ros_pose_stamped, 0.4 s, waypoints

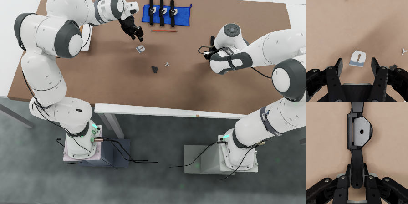R 426 -275 15, 20 -1 -98, -5 -100 0, 24. L 508 160 56, -16 -39 -91, -48 -77 41, 60. Camera -299 25 1114, 37 2 -93, 7 -100 1
right_pose: {position: {x: 0.4258, y: -0.2747, z: 0.0154}, orientation: {x: 0.995, y: -0.023, z: 0.100, w: 0.004}}
right_gripper: {position: 0.0238}
left_pose: {position: {x: 0.5079, y: 0.1597, z: 0.0565}, orientation: {x: 0.941, y: -0.263, z: -0.024, w: 0.213}}
left_gripper: {position: 0.0597}

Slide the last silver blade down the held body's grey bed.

right_pose: {position: {x: 0.4261, y: -0.2746, z: 0.0157}, orientation: {x: 0.995, y: -0.027, z: 0.098, w: 0.001}}
right_gripper: {position: 0.0000}
left_pose: {position: {x: 0.4885, y: 0.1409, z: 0.0501}, orientation: {x: 0.909, y: -0.415, z: -0.001, w: 0.025}}
left_gripper: {position: 0.0600}
